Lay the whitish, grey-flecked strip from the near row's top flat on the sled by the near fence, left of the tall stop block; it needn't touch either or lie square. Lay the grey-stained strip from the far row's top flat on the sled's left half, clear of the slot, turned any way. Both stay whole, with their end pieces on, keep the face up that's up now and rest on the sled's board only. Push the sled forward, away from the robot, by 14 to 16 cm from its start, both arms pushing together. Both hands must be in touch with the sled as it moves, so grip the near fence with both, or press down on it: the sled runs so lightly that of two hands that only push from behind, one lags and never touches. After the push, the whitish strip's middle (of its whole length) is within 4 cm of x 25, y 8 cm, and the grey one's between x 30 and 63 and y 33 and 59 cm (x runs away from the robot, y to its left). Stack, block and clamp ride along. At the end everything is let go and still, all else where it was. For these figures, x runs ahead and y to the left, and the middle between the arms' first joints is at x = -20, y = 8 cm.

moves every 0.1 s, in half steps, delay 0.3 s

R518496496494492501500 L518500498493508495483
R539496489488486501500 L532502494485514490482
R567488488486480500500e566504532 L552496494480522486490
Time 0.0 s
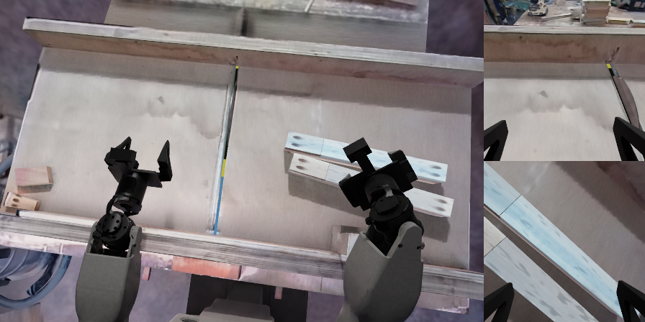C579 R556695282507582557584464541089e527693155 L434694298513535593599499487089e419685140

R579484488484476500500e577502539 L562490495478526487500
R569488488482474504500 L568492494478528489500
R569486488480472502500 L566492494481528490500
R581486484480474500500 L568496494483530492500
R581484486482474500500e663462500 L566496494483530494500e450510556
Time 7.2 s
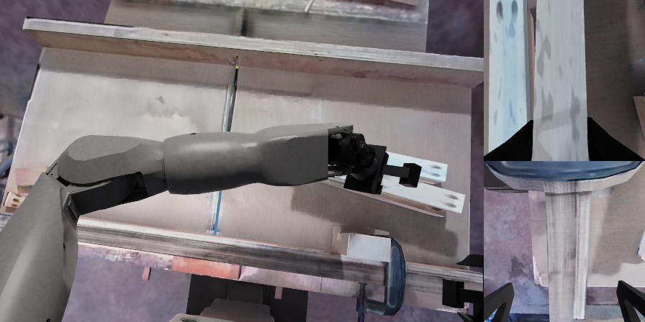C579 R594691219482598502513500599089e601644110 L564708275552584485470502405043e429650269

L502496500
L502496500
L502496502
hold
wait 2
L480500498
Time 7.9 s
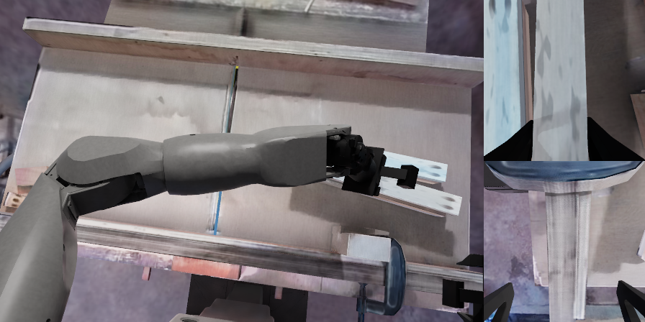C579 R594691219482598502513500599089e601644110 L563709274552584484469501405043e428650268

L460500499500496500490
L434502502
L420508508500494502490
L416510504498494502490
L418508504498492502490
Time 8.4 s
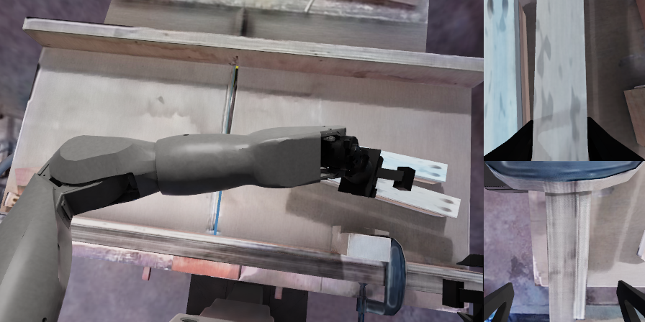C579 R594691219482598502513500599089e601644110 L560707273553584484469501405043e424650268

L422506501500494502490
L419506500500494502490
L419506500
L420506502498494502490e424482489
L420506502498494500490e424480487
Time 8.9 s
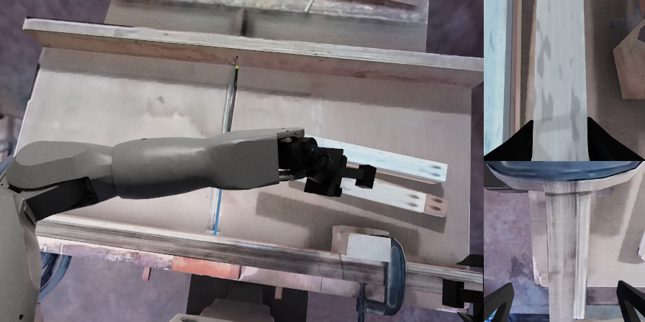C579 R594691219482598502513500599089e601644110 L541708274552584486474500403043e406650266

L420502504500494500490
L420502504500494500490
L420504504500494502490
L421504499500494502490
L421504497500494500490
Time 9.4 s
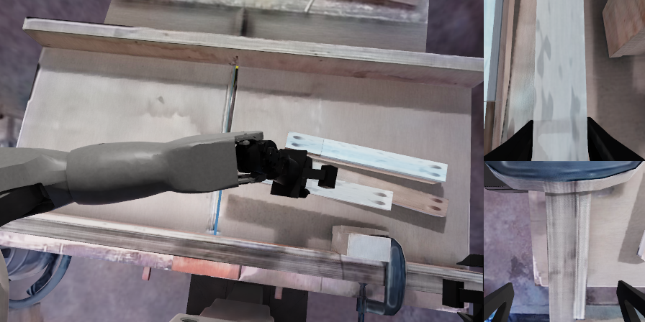C579 R594691219482598502513500599089e601644110 L523708274553584488478499402043e389646263

L421506495
L419508496500494500490
L418508492500494502490
L422506485500494502490
L426508473498494502490
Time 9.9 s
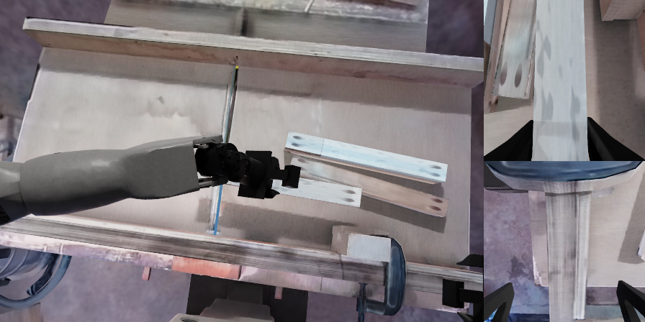C579 R594691219482598502513500599089e601644110 L505708274553584490482499402043e372642256

L431512462
L455516443
L476516432
L493532428
L502544433e496534466
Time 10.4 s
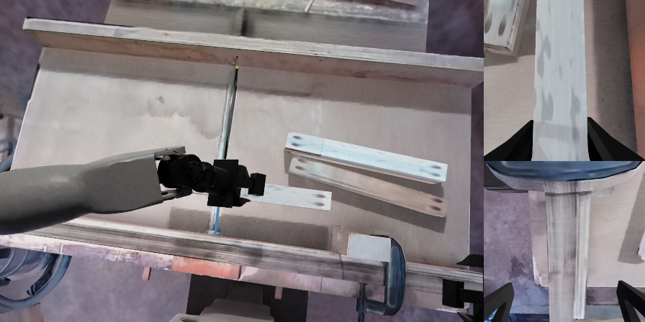C579 R594691219482598502513500599089e601644110 L489709269553584492487499401043e358639247

L500534464e499526474
L499538478
L502540496
L504544500
L501536494
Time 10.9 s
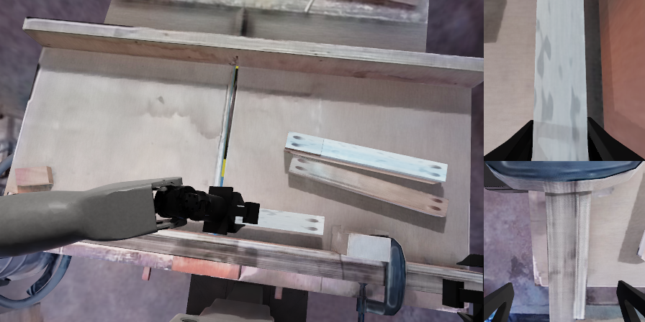C579 R594691219482598502513500599089e601644110 L487716255553584491486497401043e355642240

L501528492
L503524492e504518485
L503522496e504520485
L503520496
L503520492
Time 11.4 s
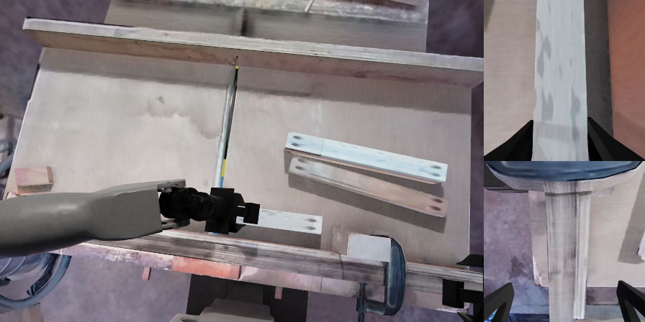C579 R594691219482598502513500599089e601644110 L487723256553584491487498401043e356645239

L501520494
L502520496
L502514496
L501508494
L499506494
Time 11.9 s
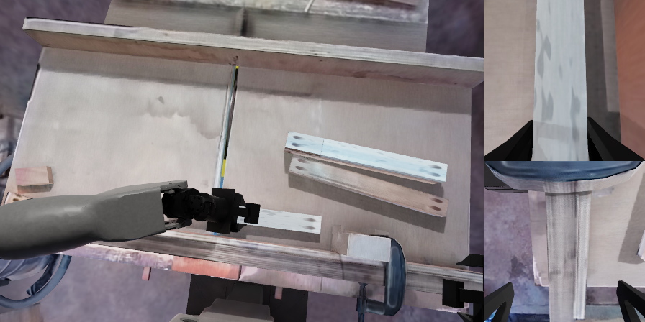C579 R594691219482598502513500599089e601644110 L487727256553584491487498401043e357647238

L499506494
L499506494
L499506494
L500504496
hold
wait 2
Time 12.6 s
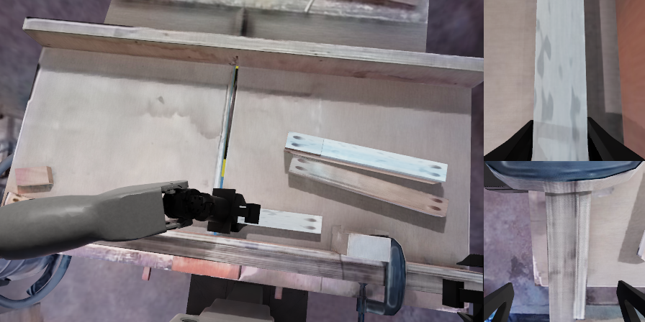C579 R594691219482598502513500599089e601644110 L487728256553584492487499401043e357648237

L500502500500498500514
L500502500500498500514
L500502498500500500512
hold
hold
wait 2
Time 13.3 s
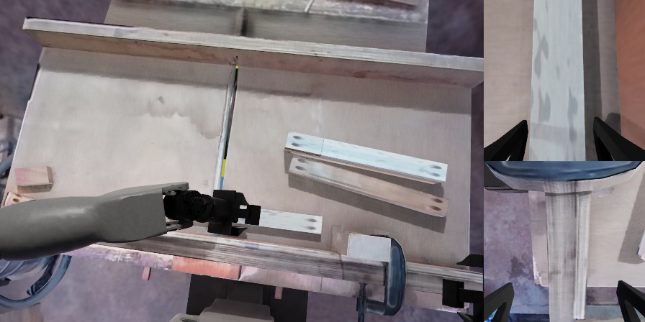C579 R594691219482598502513500599089e601644110 L487728256553584492487498401055e358648237

L500478502
L500458502
L503438506
L499430512
L511432521502500500517
L523436525500500500517
L538454534500502500510
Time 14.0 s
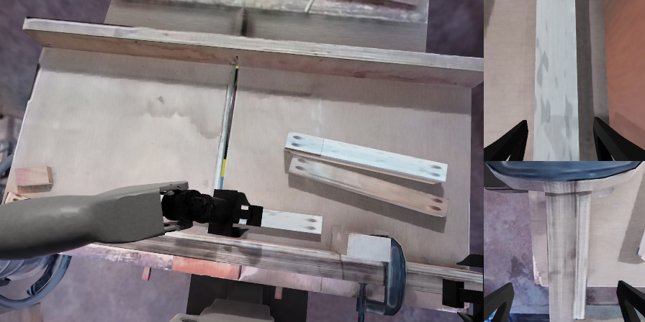C579 R594691219482598502513500599089e601644110 L489720255553584491486499401055e357647239

L555466540
L564480543
L564486543502504498500
L564490543
L562490545
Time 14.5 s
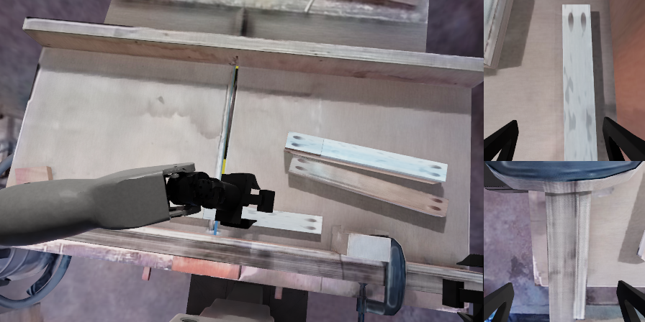C579 R594691219482598502513500599089e601644110 L496708263553584491485499401071e362645246

L564488543500504500500e563490553
L564486543e563484555
L565482551
L566484548502504498500
L563490541
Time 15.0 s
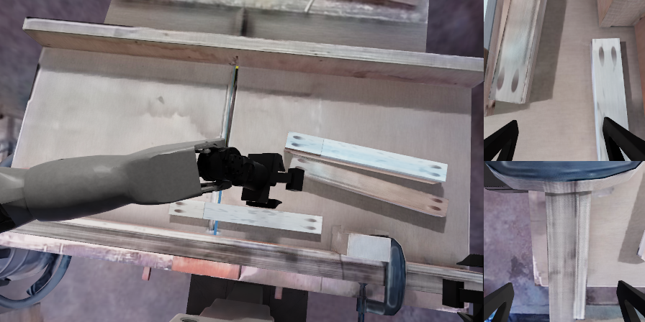C579 R594691219482598502513500599089e601644110 L510707273553584490483499401071e376646256

L566488542502504500500
L564488543
L566486542502504498500e567478538
L541490525e542480527
L535490526
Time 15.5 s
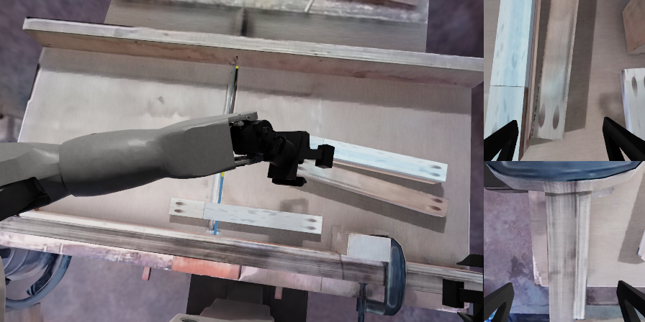C579 R594691219482598502513500599089e601644110 L525704284553584489481500402071e391644265

L533494526
L536496530500502500500
L528492513
L522492511
L518496512
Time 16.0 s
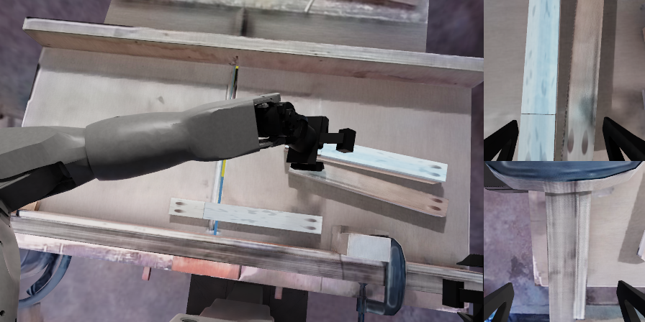C579 R594691219482598502513500599089e601644110 L534703291553584489480500402071e401641271

L518500516
L517496510
L517496508
L513496508e515488510
L513498510e515486510
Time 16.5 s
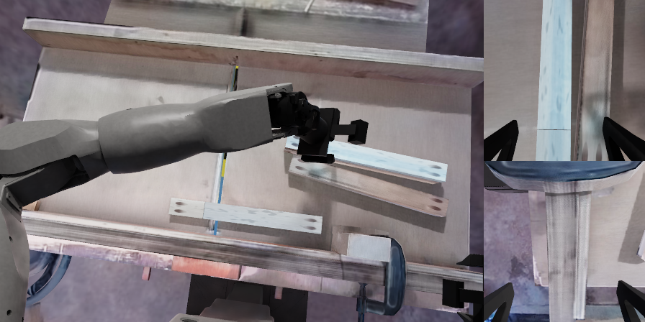C579 R594691219482598502513500599089e601644110 L540702295553584489479500402071e407640273

L513494510
L509496507
L504498502
hold
hold
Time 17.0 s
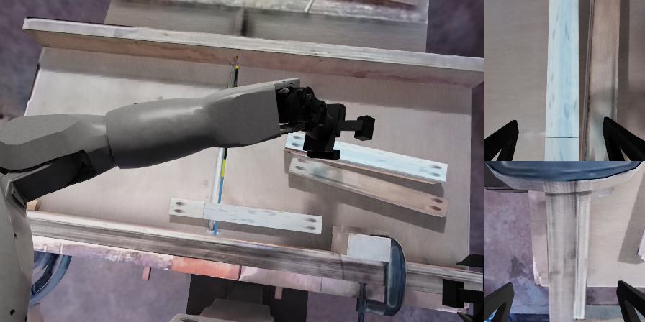C579 R594691219482598502513500599089e601644110 L542701296553584488478500402071e410638274

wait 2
L516506496500502500486
L529514492500502500486
L549520486500502500492
L558524479
L559536475
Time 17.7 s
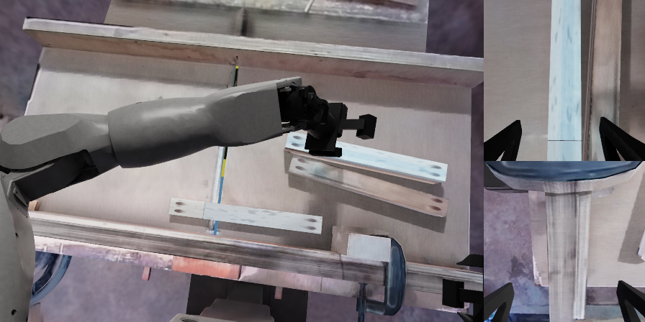C579 R594691219482598502513500599089e601644110 L544702297553584488478500402061e412639274

L554544477498504500500
L544552483
L539554487
L531554488e539538475
L523554489e533540472
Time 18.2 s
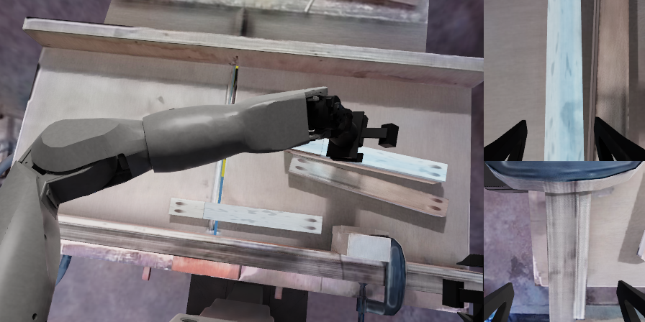C579 R594691219482598502513500599089e601644110 L556709294553584487477500403056e424643273

L510538487498500502470
L503516492500500502470
L500500502502500500482
L502498502500500500485
L500498500500500500485
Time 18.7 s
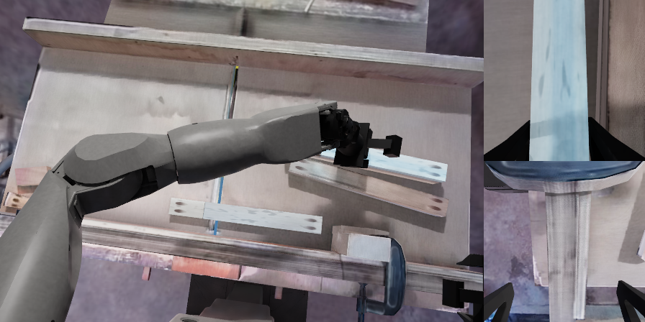C579 R594691219482598502513500599089e601644110 L561720291552584486476499403044e432649269

L500498502500500500485
L502482500
L500466502
L502440502
L502422504
L499446508
L497478506
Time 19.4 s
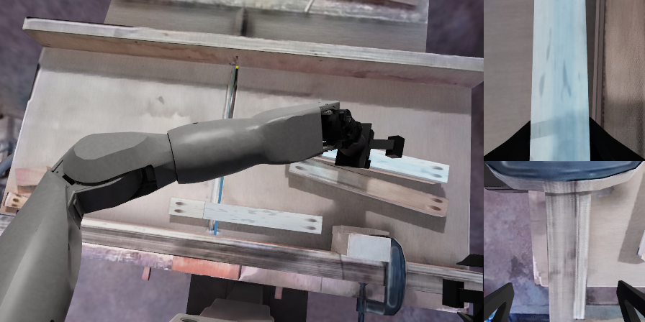C579 R594691219482598502513500599089e601644110 L562717290552585486476499403043e432648269

L496500500
L494506499
L494506501
L496502500
hold
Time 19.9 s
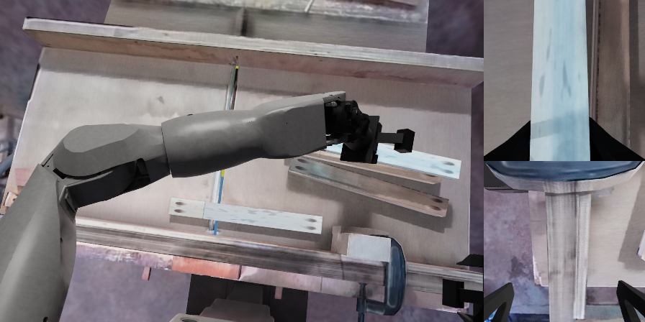C579 R594691219482598502513500599089e601644110 L563708291552584487476500403043e430645272

hold
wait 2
L480500502
L460500505
L437502510
L425502515
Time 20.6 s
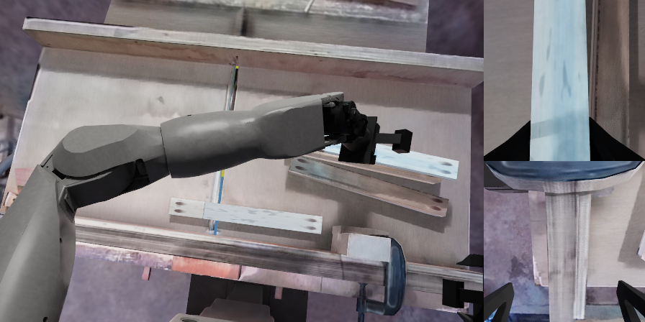C579 R594691219482598502513500599089e601644110 L562709291552584487476500403043e429645272

L421502514
L423502513
L423500511
L423500511
L423500511
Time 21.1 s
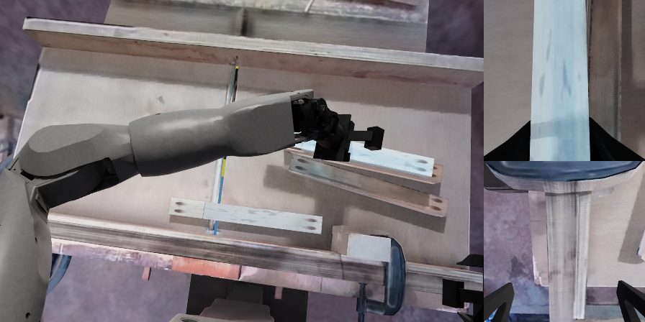C579 R594691219482598502513500599089e601644110 L547709293552584486476499403043e415644272

L423500513
L425500513
L425500511e435496480
L423500511e435498478
L425502509
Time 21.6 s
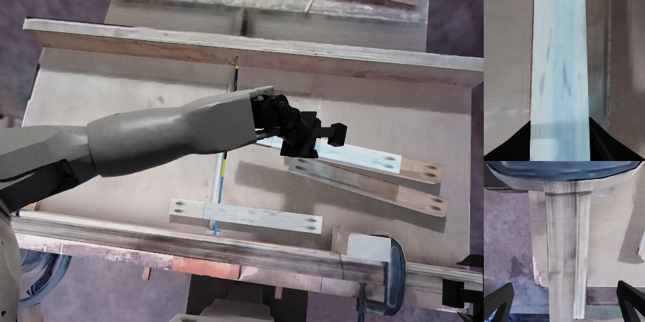C579 R594691219482598502513500599089e601644110 L529709295552584486476498403043e399642270

L422506505
L422504507
L423500511
L423500513
L423500513e444492471
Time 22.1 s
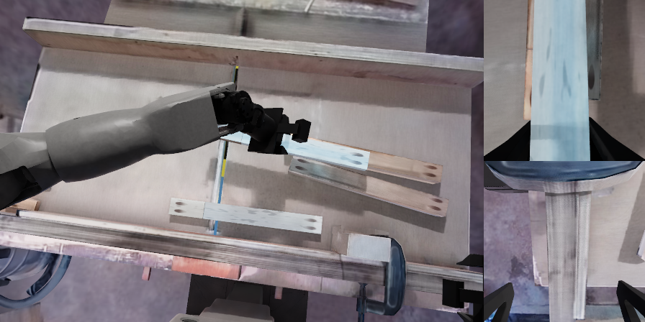C579 R594691219482598502513500599089e601644110 L511709297552584486476498403043e385639265

L425500511e446492468
L425502509
L422506503
L422504505
L425500509
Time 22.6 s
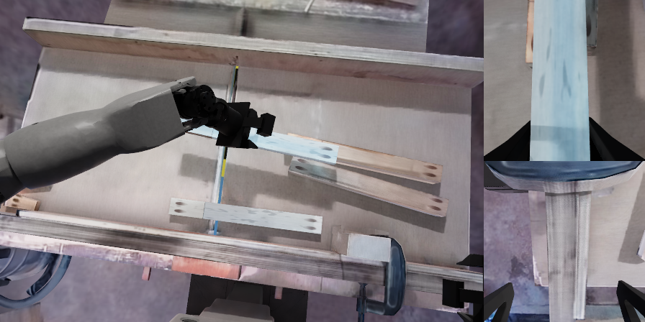C579 R594691219482598502513500599089e601644110 L494708301553584487476500403043e371636260

L425500511
L423500511
L423500511e455490463
L423500509e457490463
L424504507
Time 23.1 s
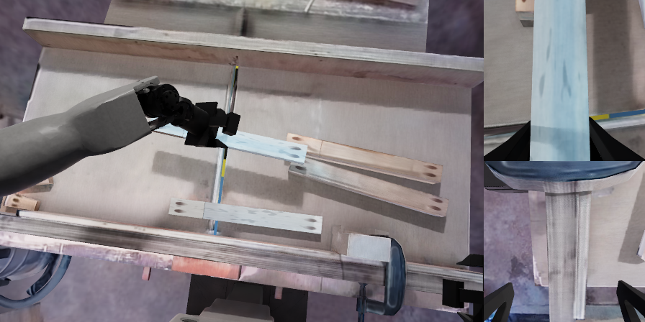C579 R594691219482598502513500599089e601644110 L476709302553584486476498403043e360632253

L422508503
L422504507
L423504509
L421502512
L421502512
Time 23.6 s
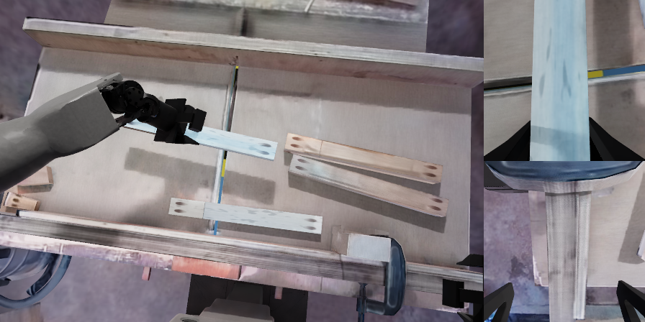C579 R594691219482598502513500599089e601644110 L458709304553584486476499403043e351628246

L421502512
L423502511e472492465
L423502511e474494465
L422508507
L422520501
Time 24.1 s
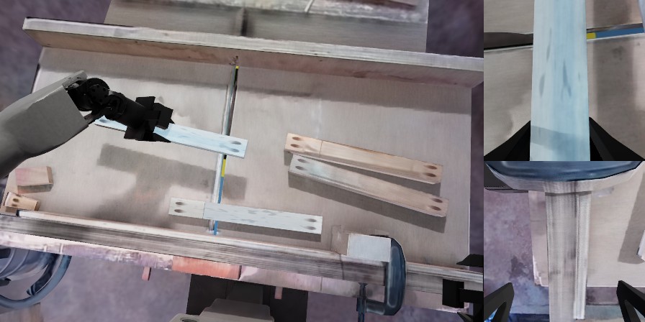C579 R594691219482598502513500599089e601644110 L441709307553584486476499403043e344624240

L424524503500498502490
L434538504
L442546505
L466534502
L482536500
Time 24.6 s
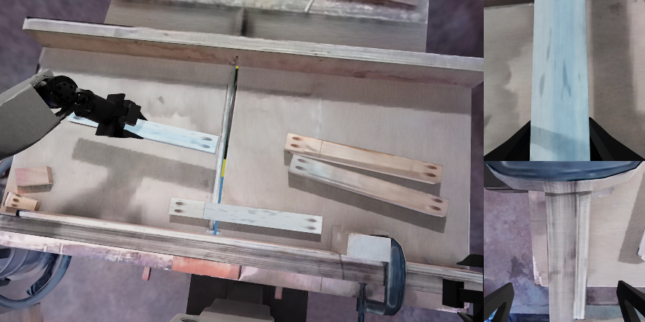C579 R594691219482598502513500599089e601644110 L423712309553584487476500403043e339622234

L492538499
L494540501
L496534497
L500528496
L502524498
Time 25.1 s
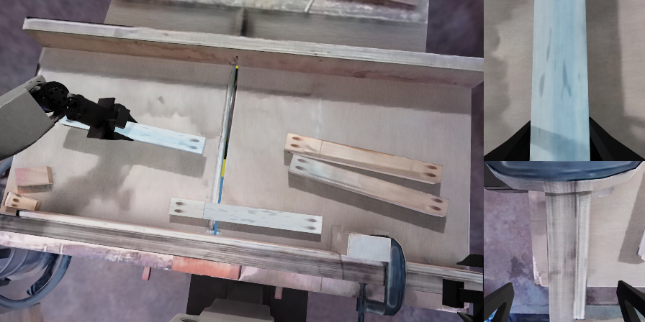C579 R594691219482598502513500599089e601644110 L415720310553584487477500403043e339624233

L504520500
L506520499
L504520498e508518497
L504518498e508518497
L503520496
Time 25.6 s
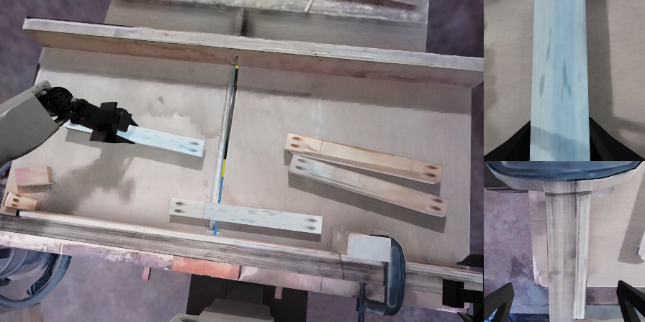C579 R594691219482598502513500599089e601644110 L414726310552584487477499403043e341626233

L501516494
L503510496
L506504497
L504502500
hold
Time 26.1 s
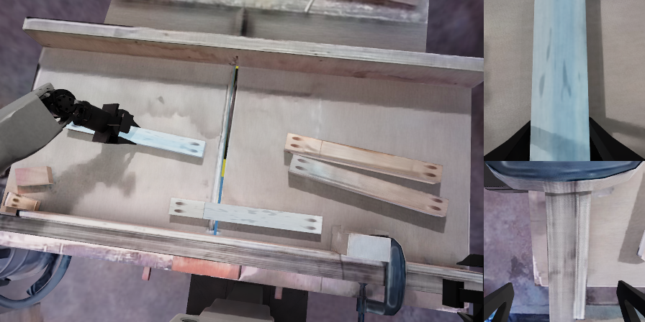C579 R594691219482598502513500599089e601644110 L413729310552584487477499403043e342629233

hold
hold
L502500500500500500521
L502500500500500500521
L502500500500500500517
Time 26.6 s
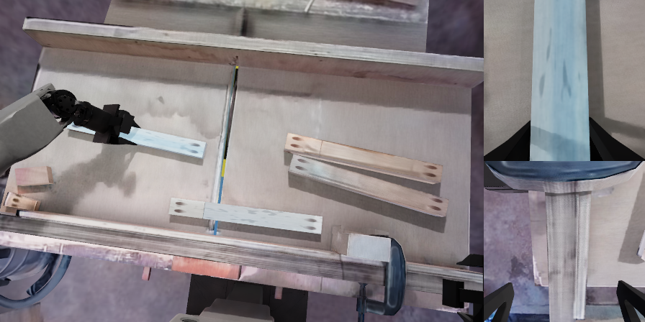C579 R594691219482598502513500599089e601644110 L413729310552584487477499403043e342629233

hold
hold
hold
hold
L498482498
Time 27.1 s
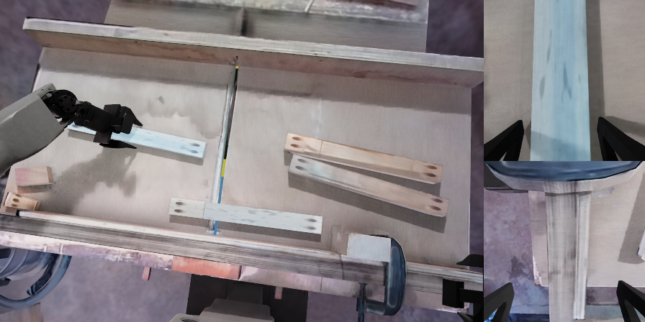C579 R594691219482598502513500599089e601644110 L414729310552584487477499403062e342629233

L497462494
L497440492
L487428495
L487426490
L490428485
L491432475
L490434471500498504500
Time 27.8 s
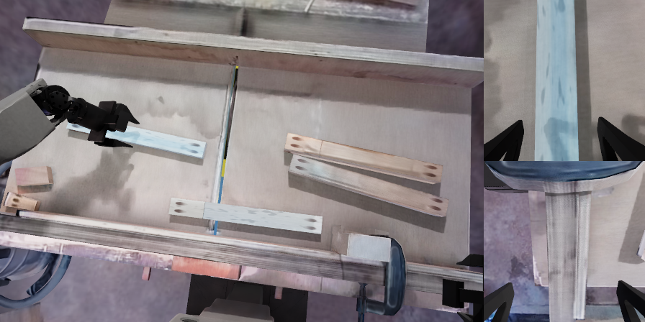C579 R594691219482598502513500599089e601644110 L415718308553584487476500403062e338624231

L487438463
L487442457500498504500
L486450449501496506527
L485456443501496506527
L486464437501496506517
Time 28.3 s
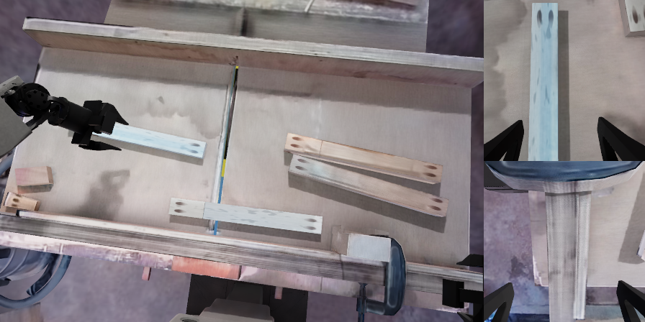C579 R594691219482598502513500599089e601644110 L414702302551585488477500403062e332615224

L484472433501496508500
L485480429501496508500
L485488427501496508500
L483496426501496508500
L483502424499496508500
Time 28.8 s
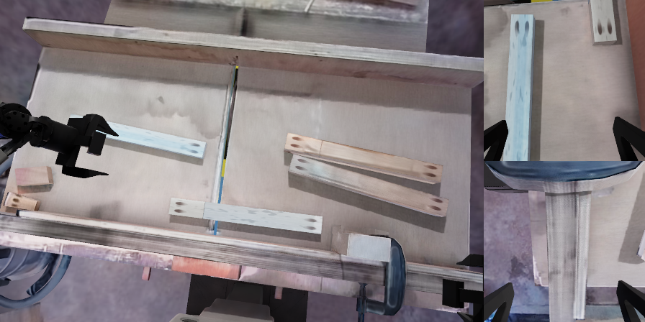C579 R594691219482598502513500599089e601644110 L413693288548587490480500402089e325606213

L484504421499496510500
L485502425501496510500
L487502423501496508500
L485504423499496508500
L486504451499498506500
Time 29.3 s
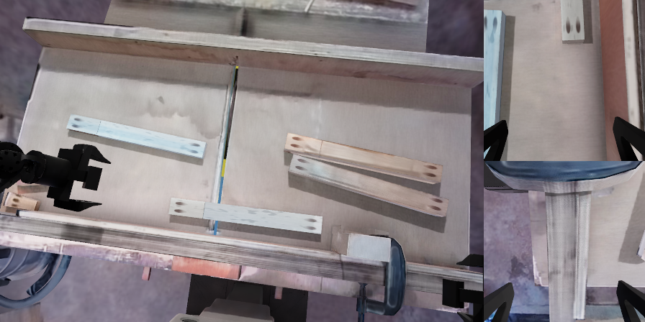C579 R594691219482598502513500599089e601644110 L411691271543590493482501402089e321598201

L489502459499498506500
L489502459501496506500
L494500452e498464480
L490502467e499470488
L490506467498498504500e499474490
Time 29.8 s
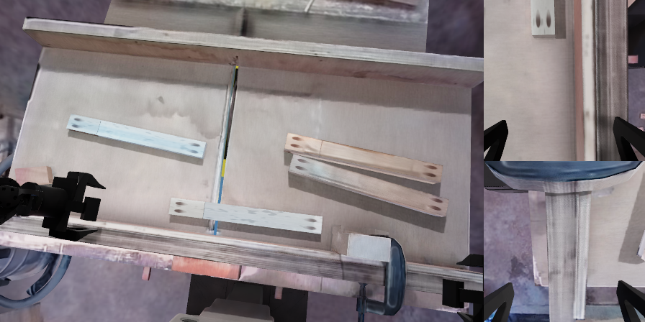C579 R594691219482598502513500599089e601644110 L409692258538592494485500401089e320592193

L491508461
L493506461
L493504477498498504500
L494502483
L496502480
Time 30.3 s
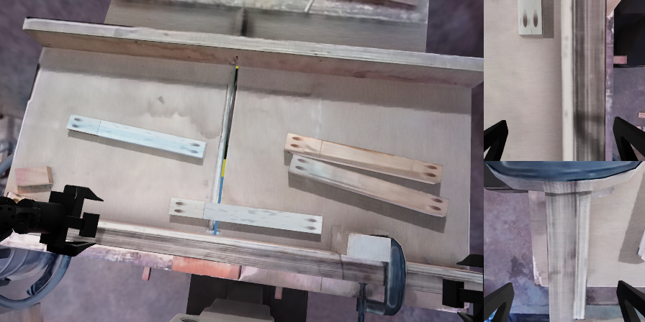C579 R594691219482598502513500599089e601644110 L408692251537593495486500401089e319586190

L494502481
L492502483
L495502489
L495500495
hold
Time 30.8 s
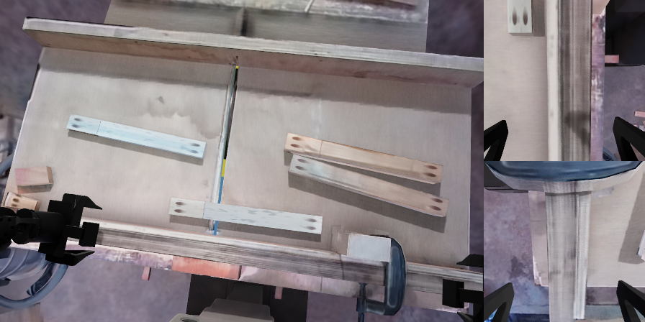C579 R594691219482598502513500599089e601644110 L408692247535594496487500401089e319584188

L498502496
L498502496
hold
hold
hold
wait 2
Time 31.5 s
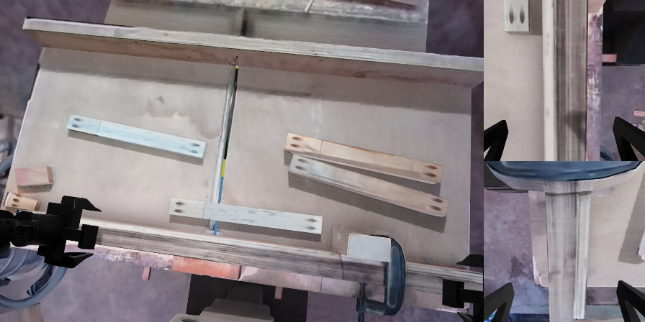C579 R594691219482598502513500599089e601644110 L407692246535594495487500401089e319584188

R500520500 L500518500
R500540502 L500538498
R500556502 L501552494
R502554500 L505550495
R504544502e482522502 L506542497
R502526502e482522502 L504526500
R498522504 L504522500
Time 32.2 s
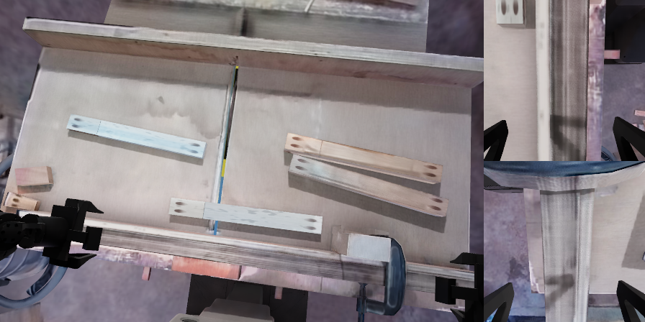C579 R594698220482598502513500599089e600645110 L406699245534594496487500401089e319586189

R500522502 L504522500
R502524500 L504522500
R502520500 L504518500
R500518500 L504516502
R500518500e486516502 L502516500
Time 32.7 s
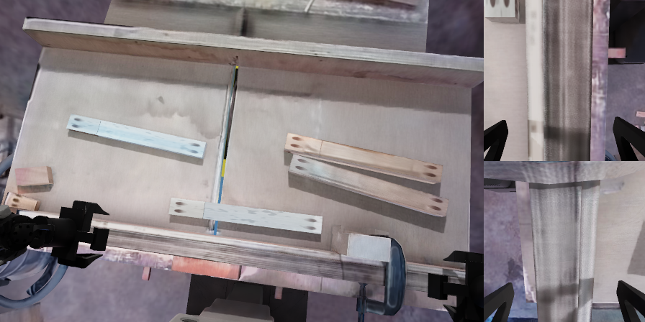C579 R594705220483598502513500599089e598648111 L406705245534594496487500401089e319590192

R500518502e484518502 L504516500
R498516502 L504514500
R500508500500500500460 L504510502500500500460
R502504498500500498460 L504504500500500500460
R500502500500500500460 L504502502500500500460
